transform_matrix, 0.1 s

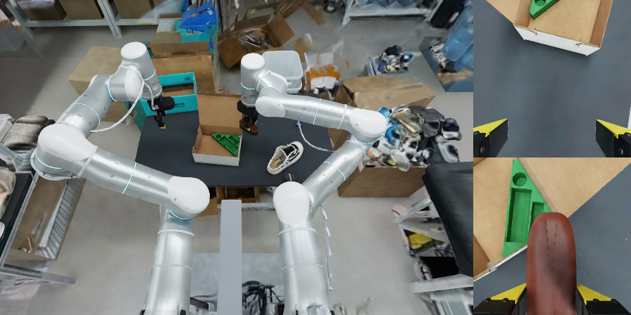R 750 -72 201, 0 0 -100, 77 -64 0, 43. L 739 392 270, 0 0 -100, -99 -12 0, 85. Camera -117 -18 1266, 53 2 -85, 0 -100 -2
right matrix: 0.638 0.770 -0.002 0.750 0.770 -0.638 0.003 -0.072 0.001 -0.003 -1.000 0.201; gripper: 0.043
left matrix: 0.121 -0.993 0.001 0.739 -0.993 -0.121 0.004 0.392 -0.004 -0.001 -1.000 0.270; gripper: 0.085

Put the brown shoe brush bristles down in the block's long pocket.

right matrix: 0.641 0.767 0.001 0.745 0.767 -0.641 0.004 -0.056 0.004 -0.002 -1.000 0.201; gripper: 0.000
left matrix: 0.123 -0.992 0.000 0.739 -0.992 -0.123 0.003 0.392 -0.003 -0.001 -1.000 0.270
